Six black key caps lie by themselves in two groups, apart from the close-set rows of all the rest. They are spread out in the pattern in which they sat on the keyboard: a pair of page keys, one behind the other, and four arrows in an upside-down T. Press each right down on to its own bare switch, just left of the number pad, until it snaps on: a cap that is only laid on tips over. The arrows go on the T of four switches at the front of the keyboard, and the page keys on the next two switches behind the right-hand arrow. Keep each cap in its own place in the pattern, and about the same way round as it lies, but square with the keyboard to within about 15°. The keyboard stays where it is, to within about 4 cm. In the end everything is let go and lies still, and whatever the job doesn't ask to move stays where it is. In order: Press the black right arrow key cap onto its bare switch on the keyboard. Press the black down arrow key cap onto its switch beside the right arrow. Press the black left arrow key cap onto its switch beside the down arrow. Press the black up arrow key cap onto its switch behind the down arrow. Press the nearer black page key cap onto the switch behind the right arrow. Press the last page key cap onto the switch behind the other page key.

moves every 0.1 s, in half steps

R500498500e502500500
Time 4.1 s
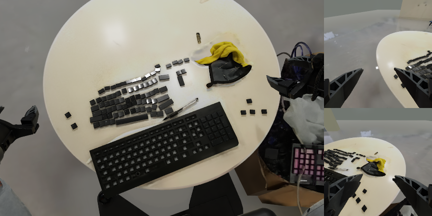C568 R578663349447557563577501564079e595649236 L403662320496557582600503502079e452658212

R504496503e506496499
R505490507504502501500e513492496
R508486512504504499500e520488494
R510482512504504499500e526482493
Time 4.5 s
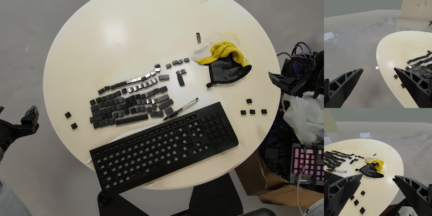C568 R579660351448555566578499562079e598647235 L403662320496557582600503502079e452658212

R510476514506504499500e532478494
R509476516506506499500e536474493
R507474518504506499500e540468493
R507474518504506501500e543464496
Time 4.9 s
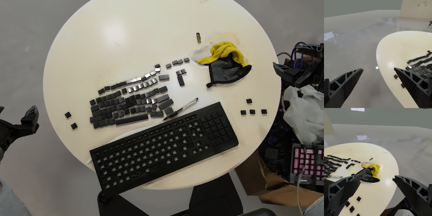C568 R581655354450551570581497559079e604643234 L403662320496557582600503502079e452658212

R505476517502508500500e545460496
R503480517500508500500e547454499
R499484516498508502500e547450501
R497490514495510503500e546448505
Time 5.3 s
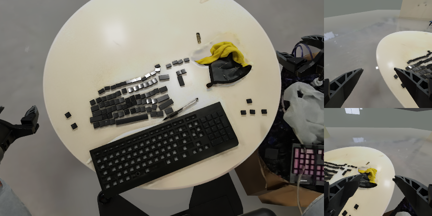C568 R582649359455549575585500552079e614633235 L403662320496557582600503502079e452658212

R494498511491510502500e545444509
R492506509487510502500e542442514
R491516506484510501500e539442518
R490526500480512498500e537440521
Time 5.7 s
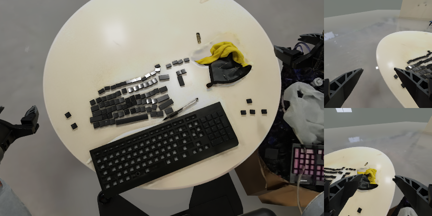C568 R581649362459553574589506545079e621623237 L403662320496557582600503502079e452658212

R489536494478512498500e534440525
R486546487474510497500e529440528
R488556479472512495500e525442531
R489560471471512492500e520446534
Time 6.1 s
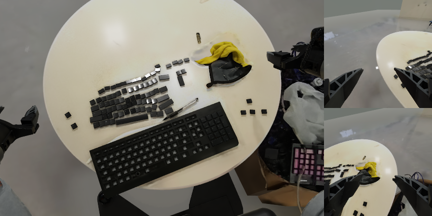C568 R579658359468567567594512532079e627610243 L403662320496557582600503502079e452658212

R489566461467510492500e515450538
R491568453465508489500e513452541
R492568448466508487500e509456540
R495568442466506485500e504460542
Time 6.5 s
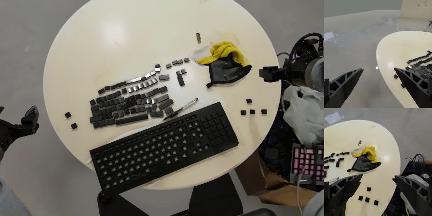C568 R578671350478583551597512522079e630601250 L403662320496557582600503502079e452658212

R498564436466504483500e502464541
R500558433466504483500e501470539
R500550435468504486500e497474536
R501542439472502487500e498478532
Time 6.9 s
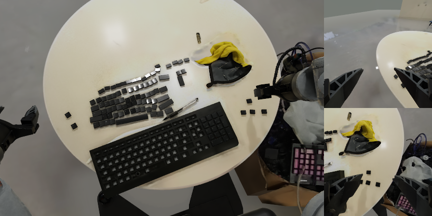C568 R578682338489594532599507515079e630596258 L403662320496557582600503502079e452658212

R505536442476500485500e497482528
R506530448480500488500e496484524
R504524458483498491500e496488520
R504516470487498491500e497492516
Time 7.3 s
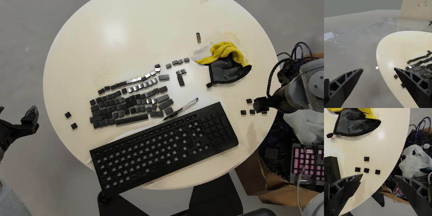C568 R579687329496598519599501515079e629593262 L403662320496557582600503502079e452658212

R502508480493500495500e498496510
R499502494e499498504
hold
hold
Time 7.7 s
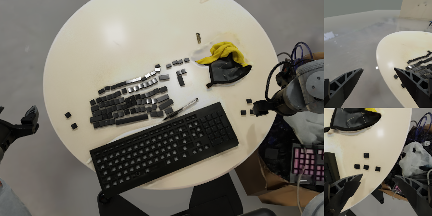C568 R579688327498598517599500515079e629592263 L403662320496557582600503502079e452658212

hold
hold
R500508502496506499460
R497516506494512501460
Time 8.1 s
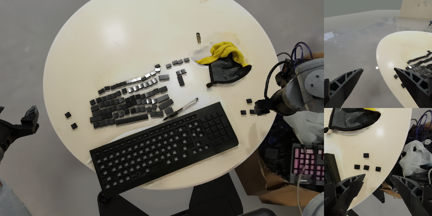C568 R579689327498599516599500512056e628592265 L403662320496557582600503502079e452658212

R498522510494514499460
R500528508494514499480
R500530508494508497492
R500530508496506499500
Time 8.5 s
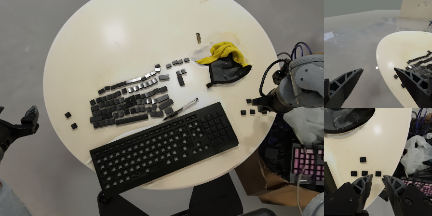C568 R578694330499599513600500503027e626589273 L403662320496557582600503502079e452658212

R501524506
R504520503
R502514502
R502510502e490488519
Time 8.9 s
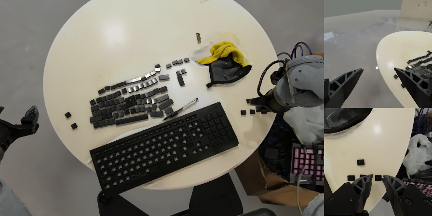C568 R578697331499599512600501502027e624588277 L403662320496557582600503502079e452658212

R500504500e493488513
hold
hold
hold
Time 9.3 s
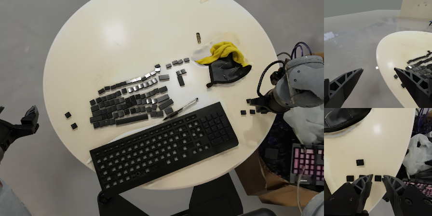C568 R578697331499599512600500502027e623586279 L403662320496557582600503502079e452658212

R500502500
R500504500
R500504500
R500504498
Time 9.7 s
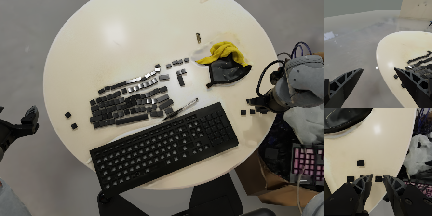C568 R578697331499599512600501502027e623586279 L403662320496557582600503502079e452658212

R502504498
R502504498
R503504496
R503504496
R503504496
R503504496
R502498498
R502490498
R502492500
R498496502
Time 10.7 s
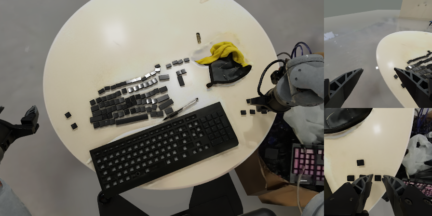C568 R578697331500599512600500502027e623586278 L403662320496557582600503502079e452658212

hold
hold
R500498502500500500481
R500498502500500500481
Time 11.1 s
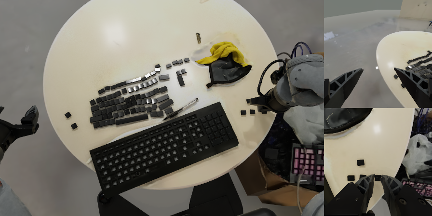C568 R578696331499599512600500502018e623586278 L403662320496557582600503502079e452658212

R500500502500500500490
R500500500500500500495
R500500500500500500495
R500500500500500500495
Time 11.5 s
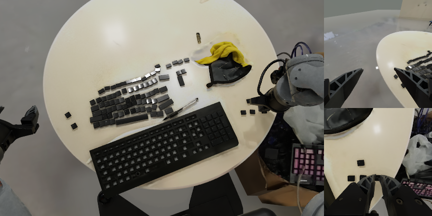C568 R578696331499599512600500502013e624586278 L403662320496557582600503502079e452658212

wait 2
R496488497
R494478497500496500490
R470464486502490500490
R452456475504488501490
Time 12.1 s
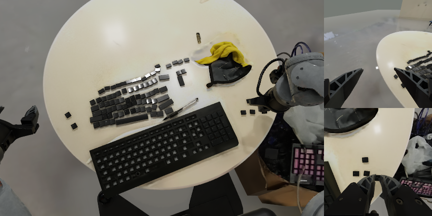C568 R575692329500599512600499506013e624587276 L403662320496557582600503502079e452658212

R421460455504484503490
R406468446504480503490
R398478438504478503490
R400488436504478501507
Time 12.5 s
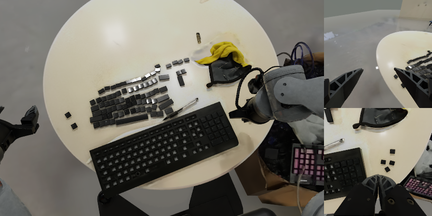C568 R557686319496599515598501518000e622584280 L403662320496557582600503502079e452658212

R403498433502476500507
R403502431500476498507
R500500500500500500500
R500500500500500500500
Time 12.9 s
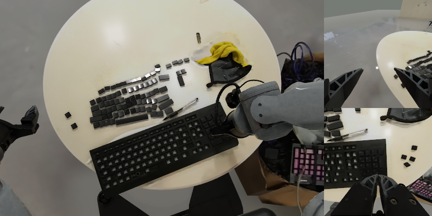C568 R545685310495599515596501528004e615580290 L403662320496557582600503502079e452658212

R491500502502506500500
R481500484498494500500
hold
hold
